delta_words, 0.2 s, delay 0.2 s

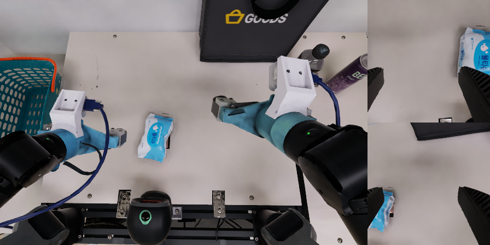R 128 424 162, -14 80 58, 98 19 -3, 94. L -219 526 130, 4 92 40, 99 0 -10, 94. Camera 827, -1 96 28, 100 1 0

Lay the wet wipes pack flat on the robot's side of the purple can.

R left 47 down 24 away 6 tipnear 5 cw 1 tipleft 3 L left 50 up 4 near 1 tipaway 2 cw 1 open 1
